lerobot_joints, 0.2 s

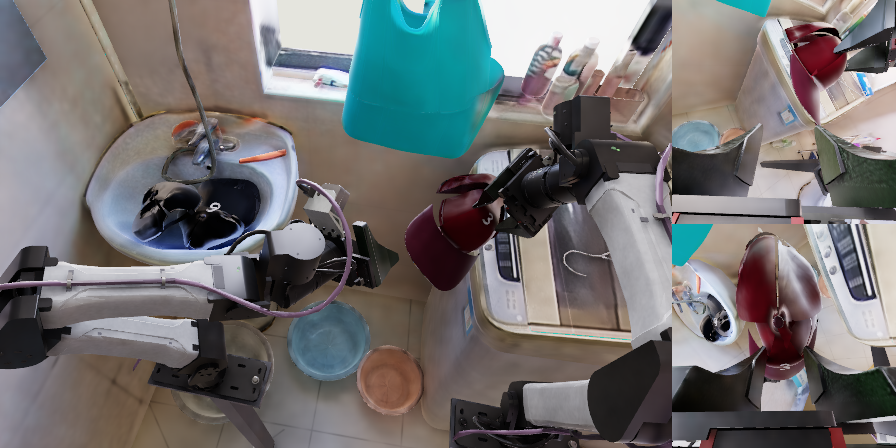R joints 8 76 78 -62 -12 43, 286 -175 719, 47 27 -84, -41 -78 -48, 49. L joints -64 50 28 7 -27 -38, 192 6 689, 79 -58 -22, -41 -76 51, 68. Camera -200 -7 1288, 58 12 -80, 19 -98 0
{"right_j1.pos": 7.6, "right_j2.pos": 75.8, "right_j3.pos": 78.2, "right_j4.pos": -61.6, "right_j5.pos": -11.6, "right_j6.pos": 42.8, "right_grip.pos": 56, "left_j1.pos": -64.1, "left_j2.pos": 50.0, "left_j3.pos": 28.1, "left_j4.pos": 7.3, "left_j5.pos": -27.2, "left_j6.pos": -38.4, "left_grip.pos": 78}

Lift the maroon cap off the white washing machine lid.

{"right_j1.pos": 8.1, "right_j2.pos": 73.9, "right_j3.pos": 79.2, "right_j4.pos": -56.1, "right_j5.pos": -11.5, "right_j6.pos": 47.0, "right_grip.pos": 8, "left_j1.pos": -70.2, "left_j2.pos": 53.1, "left_j3.pos": 20.7, "left_j4.pos": 30.9, "left_j5.pos": -34.6, "left_j6.pos": -38.7, "left_grip.pos": 75}
